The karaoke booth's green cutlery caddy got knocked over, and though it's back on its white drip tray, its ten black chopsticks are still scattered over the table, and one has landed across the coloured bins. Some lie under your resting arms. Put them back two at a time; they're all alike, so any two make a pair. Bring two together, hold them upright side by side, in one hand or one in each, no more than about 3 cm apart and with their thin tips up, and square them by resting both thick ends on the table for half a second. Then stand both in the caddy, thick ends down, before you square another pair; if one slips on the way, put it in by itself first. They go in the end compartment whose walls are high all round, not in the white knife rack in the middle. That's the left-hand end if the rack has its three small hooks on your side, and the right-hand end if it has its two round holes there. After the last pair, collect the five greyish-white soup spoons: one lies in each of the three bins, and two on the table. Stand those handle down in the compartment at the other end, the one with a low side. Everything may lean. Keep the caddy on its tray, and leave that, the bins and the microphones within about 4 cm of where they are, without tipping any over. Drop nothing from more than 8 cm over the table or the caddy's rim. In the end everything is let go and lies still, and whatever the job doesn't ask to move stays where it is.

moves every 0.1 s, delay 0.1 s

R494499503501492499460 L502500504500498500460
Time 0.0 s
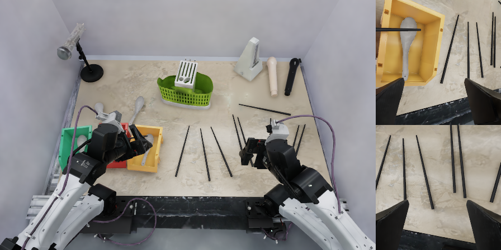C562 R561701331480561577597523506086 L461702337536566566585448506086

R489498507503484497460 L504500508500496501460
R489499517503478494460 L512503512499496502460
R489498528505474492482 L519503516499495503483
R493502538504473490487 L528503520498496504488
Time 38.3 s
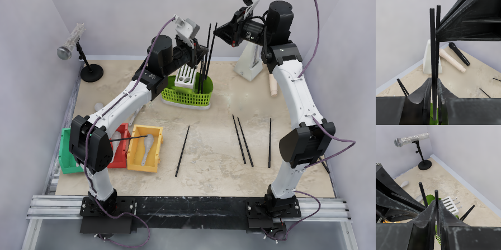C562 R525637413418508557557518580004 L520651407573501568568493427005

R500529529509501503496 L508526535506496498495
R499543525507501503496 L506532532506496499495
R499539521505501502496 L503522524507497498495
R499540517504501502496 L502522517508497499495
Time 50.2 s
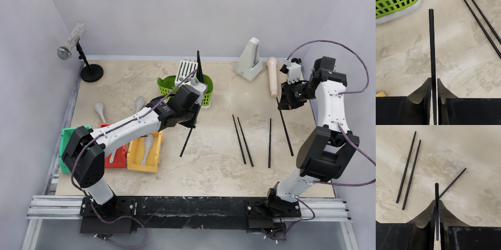C562 R589695378459580544586519547004 L511702365545572554584486448005

R450456509520494513496 L506459513521508485495
R462466508516494510496 L504465511517506487495
R462466507517494511496 L503464512517506487495
R461466507518494511496 L502464511518506487495
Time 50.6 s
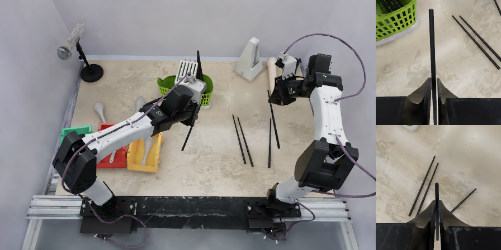C562 R579687380451570552583520552004 L512697368554560559580486442005

R456462507519494512496 L501463510519507486495
R451455507522492512496 L501459511521507485495
R451452508524492513496 L502455511522508484495
R454457507523493512496 L503456511522508484495
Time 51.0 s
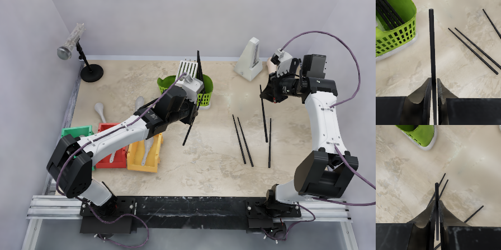C562 R568680382443558559580520557004 L512693370562548562575486436005

R453459507524493513496 L502456510523508484495
R452458507525493513496 L501456510524508483495
R457460506524493512496 L501458508522507485495
R455460504525492512496 L500457508523508484495
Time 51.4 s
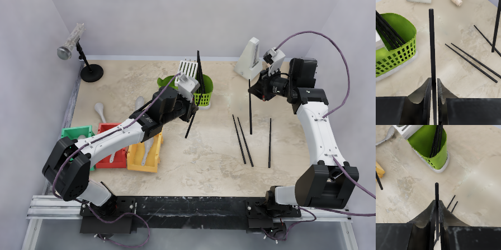C562 R556674383436542564575519563004 L512689373570534563570488430005

R453460503527492513496 L499457507525508483495
R457465500524493511496 L498461505523507484495
R455467499525493512496 L497464505523507484495
R456468500527494513496 L498465506524508484495
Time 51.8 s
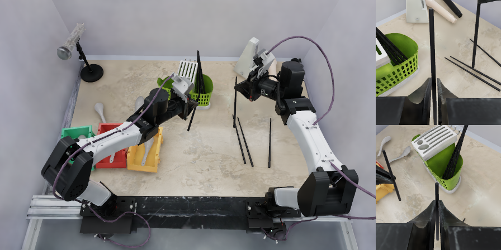C562 R543671383428526564569516571004 L512685376576517563565491424005

R462472499525495511496 L498470505522507486495
R461478498524495511496 L497483506521506488495
R462480499524496512496 L498492505520506488495
R468485499521497510496 L498492503517505490495
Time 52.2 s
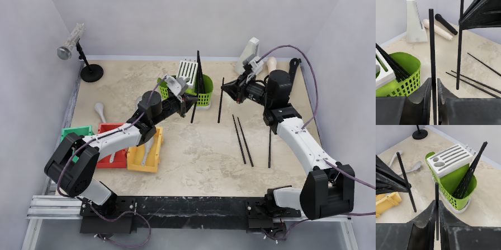C562 R531671382422510562563511577004 L512683378580501560560495420005

R471498500517497509496 L498500503515504491495
R475504500515498507496 L499502501513503492495
R479503499513498506496 L499502500512502493495
R482511497510498504496 L499513499509501495495
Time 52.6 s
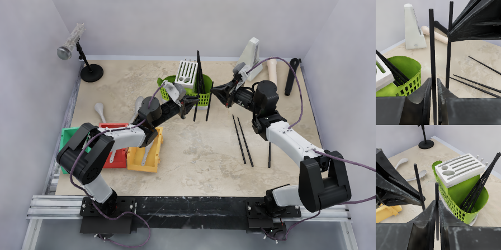C562 R523679382419503559559510580004 L513690380582494557557497418005

R488511497509499504496 L498514499507500496495
R491512497509500503496 L498513498507500496495
R492512497508500503496 L498513497506500497495
R492506497508500503496 L498508496506500497495
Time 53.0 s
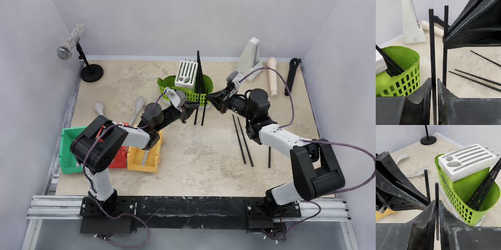C562 R520688382419503559559510580004 L514700381582494557557497418005

R494500497508500503496 L498503496506500497495
R494497497508500503496 L498499496506499497495
R495498496507500502496 L497497497506499497495
R496501496505500501496 L497500496504499498495
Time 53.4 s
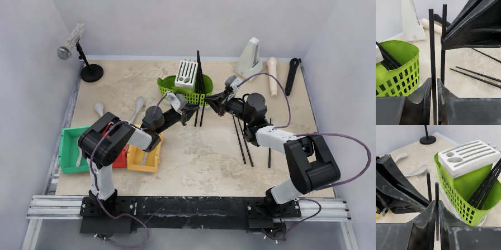C562 R520690383419499559559508581004 L514703381582492557557498418005

R496504495 L497503495503500499495
R497507494501499500496 L497506495
R497510494 L497509495501500501495
R497513494499499499496 L497512495499500502495
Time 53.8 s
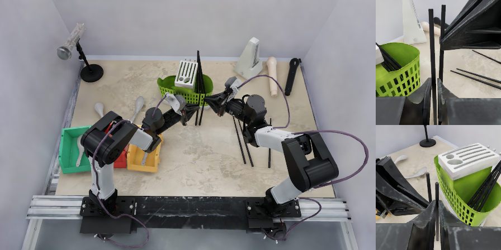C562 R519690383419497559558507581004 L514703382581489557557499418005

R497513494 L497512495
R497513493 L497512494
R497513493498499498496 L497512495
R497513493498499498496 L497512495
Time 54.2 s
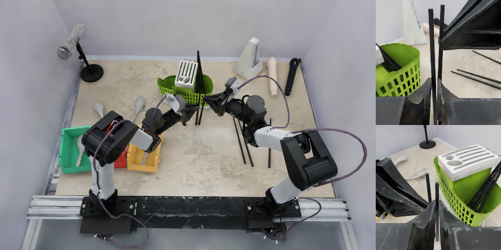C562 R519690383419496559558507581004 L514703382581488557557499418005

R497513493498499498496 L497512494
R497513493498499497496 L497512495
R497513493497499497496 L497511495498500503495
R498513495497499497496 L498511496498500503495
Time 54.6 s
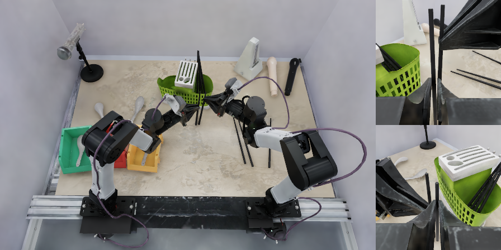C562 R519690382419495558558506581004 L514703381581488557557500418005

R499512496496500498496 L498511497497500503495
R500512497496500498496 L499511498497500502495
R500512497495500498496 L499511499496500502495
R501512498495500498496 L499511499496500502495
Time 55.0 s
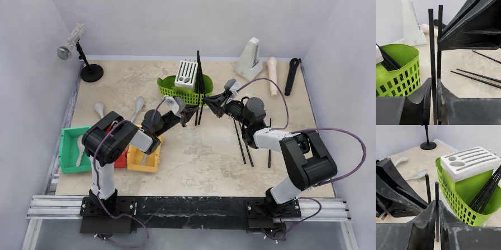C562 R518690382419494558558505581004 L513703380581487557557501418005

R501511498495500498496 L499510499496500502495
R501511498495500498496 L499509500497500502495
R501511498495500498496 L499509500497500502495
R501510499495500498496 L499509500497500502495
R501510499495500498496 L499509500497500502495
R501510499496500499496 L499508500497500502495
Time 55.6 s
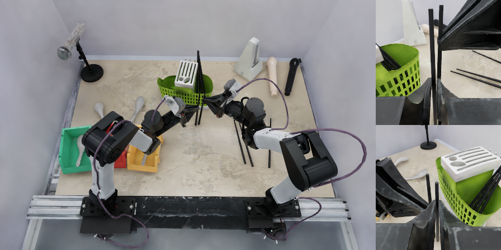C562 R518690381419495558558505581004 L513703380581487557557501418005

R501510500496500499496 L499508500497500502495
R501510500496500499496 L500508499497500502495
R501510500496500499496 L500508499497500502495
R501510500496500499496 L500508500497500502495
R501510500496500499496 L499508500497500502495
R501510500496500499496 L499508500497500502495
R501508499494500498496 L499506500496500503495
R501505499492500497496 L499504500494499504495
R502492499491500497496 L499492500493499504495
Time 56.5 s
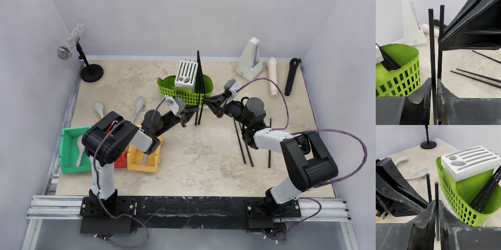C562 R519690381419496558558505581004 L513703380582488557557501418005

R502478500490499497496 L498480500492499505495
R501456502492499498496 L498461502493498504495
R501435504496499500496 L498442504496498501495
R501414507501499503496 L500423508500497498495
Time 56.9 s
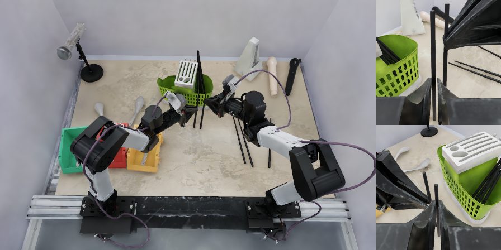C562 R519690379419514557559516579004 L512703378582505557558495418006

R500414509509499506496 L502423511506497494495
R500418511516500508496 L504423512512498490495
R501432509518500509496 L504429512515498488495
R501414513519500509496 L504411514516497487495
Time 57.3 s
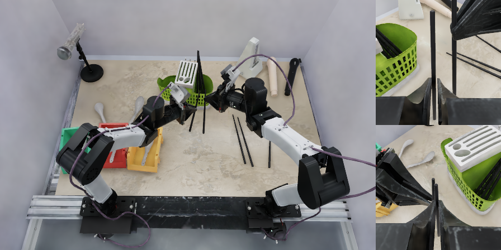C562 R519686379420524555559523577004 L511702378580518556559491420006

R499408515522500510496 L506404515519498485495
R499405517525500511496 L507400516521498483495
R499417514525500511496 L506405514523498482495
R500428511524500511496 L506415512522498483495
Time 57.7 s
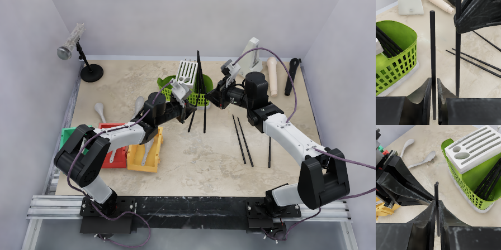C562 R519681379420525554560524577004 L511699378580521556559490420006

R499426512525500511496 L506417513522498483495
R499424513526500512496 L506416513522498483495
R498426513526500511496 L505418513522498483495
R498411515524499510496 L505408513519498485495
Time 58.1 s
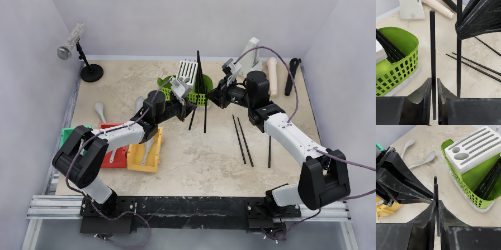C562 R520676380420521556559523577004 L512692380580515558560491420006

R497426513520499508496 L504427511516498488495
R498424515515499506496 L504430511511498492495
R499436518509499504496 L503439512506498495495
R500436524505499503496 L503439515502498497495
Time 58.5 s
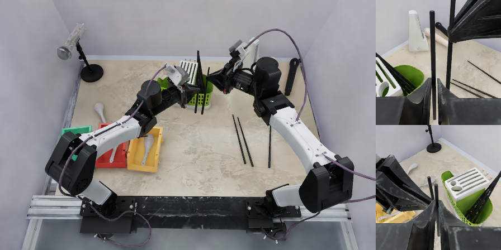C562 R520652383418508557557515581004 L513670383580501560560495420006

R502447539503499502496 L505441523502498497495
R504466549499499501496 L505450530501497498495
R505490555 L507471539499497499495
R505503556499499501496 L510495547497497501495
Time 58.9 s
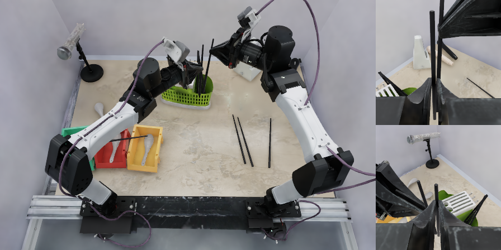C562 R522634395418505557557514581004 L515645389579494562561496421005

R504507549 L511514547495497502495
R503507548504500502496 L512520548496497501495
R503506548507500502496 L513514548500498499495
R502504541509500502496 L511506541503498498495
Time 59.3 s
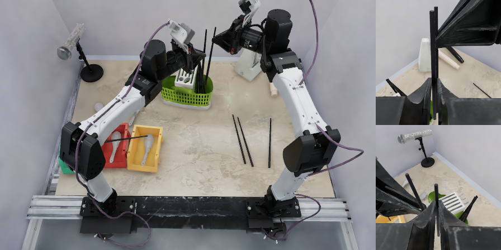C562 R524638408418508556557519580004 L518648402577500564564493424005

R502512539509500503496 L510512540504498497495
R501518536510501503496 L510520538504498497495
R501525531510501504496 L510527535505498498495
R500536526509501504496 L509532531506497498495
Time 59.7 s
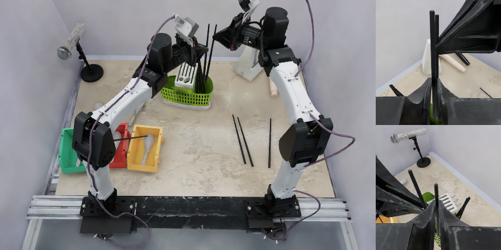C562 R526643415418507557557519580004 L520654411575502566566492425005

R500533521507501504496 L506522522507498497495
R498534517506500504496 L504521515508498497495
R498534515506500504496 L503527510508498498495
R497533512506500504496 L503531508507498499495
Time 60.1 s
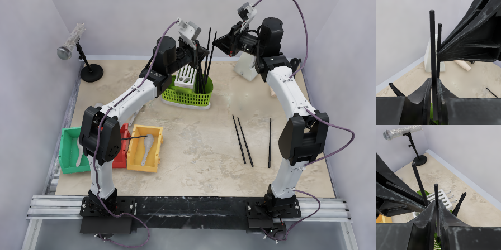C562 R527655418418507558557522579004 L521661414574502567567492426005

R498539512504499503496 L504539506505499500495
R499541512503500503496 L505542505505499501495
R499533512504500502496 L505536506505499501495
R500534511504501502496 L505539506504499502495
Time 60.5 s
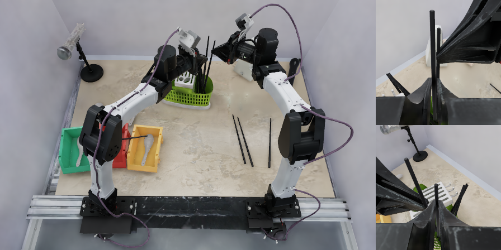C562 R526667418418509556556527578004 L520671414573505568568491427005

R500533511504501502496 L506539504504499502495
R501533510504501502496 L506538502504500501495
R501534510503501502496 L507538501504500502495
R501529509504501501496 L507532502504501501495
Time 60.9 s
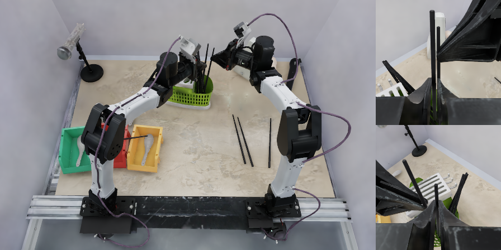C562 R527675419418510556556531577004 L520680414572509568569491428005

R501523508504501501496 L506526502504501501495
R500515508506500501496 L506518502505501500495
R500510508507500501496 L506514502505501500495
R500509507507500501517 L506513502506501499516
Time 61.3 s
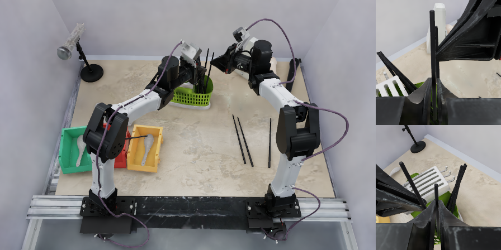C562 R527679419418511556556532576004 L520683413572511568569491428005

R500509507506501501517 L506513502505501499516
R500504506506501501515 L506510502505501500515
R500501506505500500500 L505506502504501500500
R503496502505500500500 L502501498504501500500
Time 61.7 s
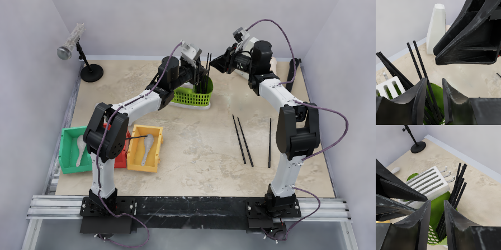C562 R527680419418511556556532576020 L521684413572510568569492428021

R506490499505499500500 L498494495504501500500
R515481493505499500500 L490486487503502501500
R522472487505499499500 L482476479503502502500
R528471481502501497500 L473472470502504505509
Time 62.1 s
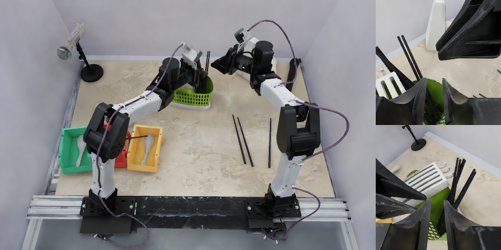C562 R532679418418514556556536574020 L519685410572516567569492428022

R529474476501503494500 L470469465501506508509
R519483481502502494500 L476477474502505507506
R515503482497503491505 L475496475498507512500
R515520484493504488505 L475515472495508516500
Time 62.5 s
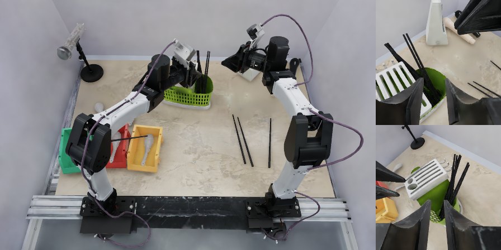C562 R538672412420518557560536572021 L512675403573518566568496427029

R513523489494504489500 L480523476494508515500
R517524488494506486500 L475520473494509517500
R518523487494507484500 L473514471495510518500
R515517490497506486500 L478509476497509514500
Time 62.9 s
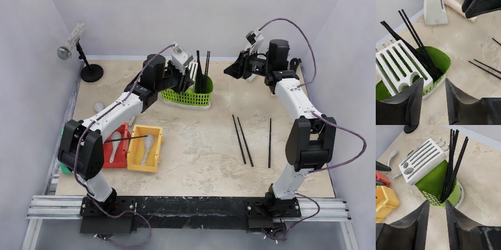C562 R542681407425534556566540564024 L504682395571537559564500423029

R516519489496506485500 L476505475498509515500
R517522489495506484500 L475504474498510516500
R518527487492507482500 L470506471497511519500
R519528486491507481500 L467504472497512520500
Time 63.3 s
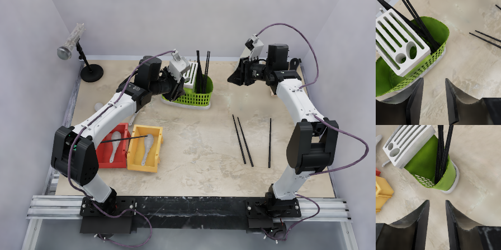C562 R546688402433550555574539555024 L496687387567554552559505419029

R518528485491507480500 L467504472498512520500
R518526486491507480500 L467507473497512520500
R516526487491507480500 L467512473497512521500
R516526487491506480500 L465513476497511522500
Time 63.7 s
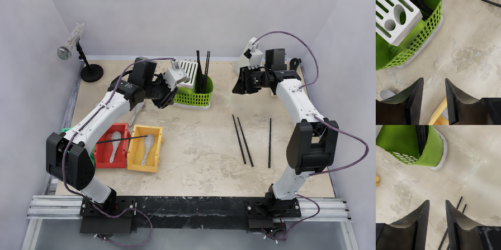C562 R552699395447569549584534542024 L486690378559570541548510413029

R516527489491506480500 L465514478497510522500
R516529490490506481500 L465513479497509522500
R515532492489506481500 L465513480497509521500
R515535493488506482500 L466513481498509521500
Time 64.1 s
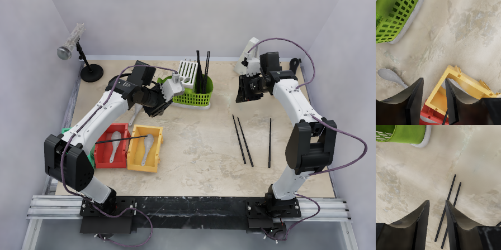C562 R557706388463583541591525532024 L476697370544584531538513408029

R515537493488506482500 L467514481498509521500
R514536493488506482500 L467516481497509521500
R513535493488506482500 L467522478495509521500
R513536493488507483500 L467527476493508522500
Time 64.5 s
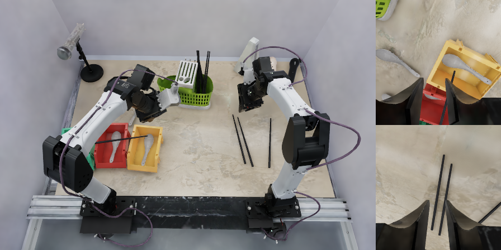C562 R561717383478594527596515523024 L466700365529592525529517406029

R512537494488507483500 L470531475492508521500
R512536495488506484500 L474530477492508520500
R508527500492504488500 L481523484494507514500
R505525503494502490500 L487522489493505511500
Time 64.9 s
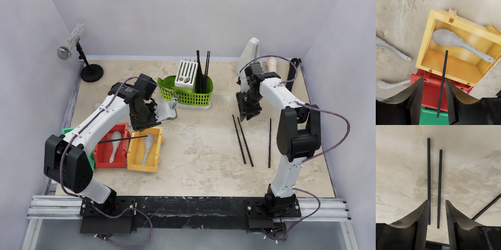C562 R564727378492599511598506516024 L458707357512598516520514403029

R503522505497501492500 L492522493493504508500
R501522507497500493500 L495526494492503507500
R500522506497500494500 L496528493491503507500
R500519507498500495500 L497526494491503506500
